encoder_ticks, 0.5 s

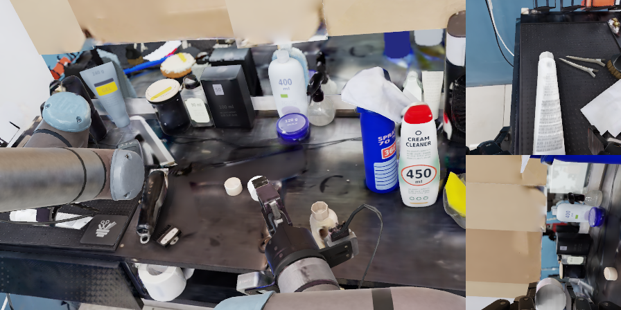R joints 119 -38 102 -244 -69 -91, 552 260 192, 64 77 1, 3 -1 -100, 35. L joints 107 -70 113 -135 -60 93, 439 714 79, -12 48 -87, 97 25 0, 88. Camera 87 -176 844, 53 54 -66, 54 -81 -23
3399,1615,3204,-730,1262,1016,35,3261,1255,3338,506,1370,3110,88

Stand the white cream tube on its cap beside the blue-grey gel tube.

3400,1617,3203,-733,1258,697,0,3281,1309,3336,454,1371,3123,67
